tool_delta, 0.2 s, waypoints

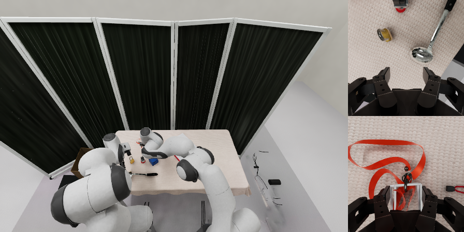R -204 1109 714, -7 96 28, 98 2 18, 51. L -358 1016 499, 0 100 0, 49 0 -87, 58. Camera 1158, 1 71 70, 100 -2 0

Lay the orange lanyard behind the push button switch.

R505496514498502498461 L500500500500500500501
